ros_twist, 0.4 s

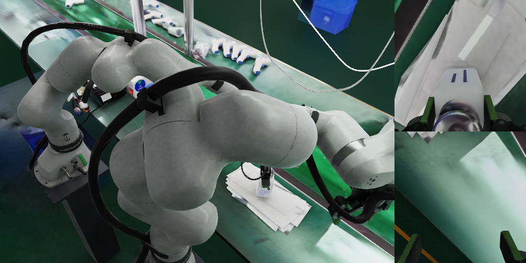R 358 -636 262, -1 0 -100, 80 -60 -1, 86. L 422 -339 103, 12 -12 -99, -81 -58 -2, 53. Camera -255 -660 1040, 50 50 -71, 71 -71 1

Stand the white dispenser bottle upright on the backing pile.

right_twist: {linear: {x: 0.000, y: 0.000, z: 0.000}, angular: {x: 0.00, y: 0.00, z: 0.00}}
right_gripper: {position: 0.086}
left_twist: {linear: {x: -0.001, y: 0.001, z: -0.001}, angular: {x: 0.00, y: 0.00, z: 0.00}}
left_gripper: {position: 0.014}
